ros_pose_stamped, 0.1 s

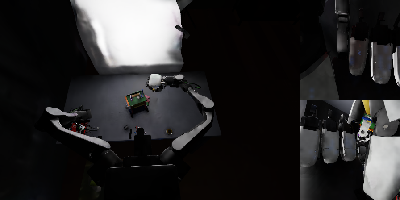R 495 -97 144, -32 29 -90, -34 -92 -18, 15, tips 40 94 69, 41 53 75, 24 76 9, 40 74 -4, 55 73 -17. L 231 471 72, 18 -2 -98, 11 99 0, 29, tips 32 -98 73, 32 -43 75, 19 -71 12, 33 -72 -1, 47 -71 -13. Camera -169 -33 1194, 48 -3 -88, -4 -100 1
right_pose: {position: {x: 0.4955, y: -0.0966, z: 0.1445}, orientation: {x: -0.962, y: 0.154, z: 0.188, w: 0.123}}
right_gripper: {position: 0.0149}
right_thumb: {thumb_x: 0.0395, thumb_y: 0.0940, thumb_z: 0.0688}
right_index: {index_x: 0.0413, index_y: 0.0527, index_z: 0.0748}
right_middle: {middle_x: 0.0238, middle_y: 0.0758, middle_z: 0.0087}
right_ring: {ring_x: 0.0400, ring_y: 0.0744, ring_z: -0.0040}
right_little: {little_x: 0.0549, little_y: 0.0725, little_z: -0.0168}
left_pose: {position: {x: 0.2313, y: 0.4713, z: 0.0719}, orientation: {x: 0.053, y: 0.995, z: -0.007, w: 0.090}}
left_gripper: {position: 0.0293}
left_thumb: {thumb_x: 0.0323, thumb_y: -0.0984, thumb_z: 0.0727}
left_index: {index_x: 0.0322, index_y: -0.0431, index_z: 0.0751}
left_middle: {middle_x: 0.0188, middle_y: -0.0711, middle_z: 0.0116}
left_ring: {ring_x: 0.0331, ring_y: -0.0720, ring_z: -0.0010}
left_little: {little_x: 0.0472, little_y: -0.0711, little_z: -0.0134}

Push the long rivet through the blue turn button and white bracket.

right_pose: {position: {x: 0.4927, y: -0.0841, z: 0.1662}, orientation: {x: -0.937, y: 0.192, z: 0.245, w: 0.156}}
right_gripper: {position: 0.0000}
right_middle: {middle_x: 0.0238, middle_y: 0.0758, middle_z: 0.0088}
left_pose: {position: {x: 0.2313, y: 0.4713, z: 0.0719}, orientation: {x: 0.052, y: 0.995, z: -0.006, w: 0.090}}
left_gripper: {position: 0.0345}
left_thumb: {thumb_x: 0.0324, thumb_y: -0.0980, thumb_z: 0.0726}
left_index: {index_x: 0.0322, index_y: -0.0439, index_z: 0.0749}
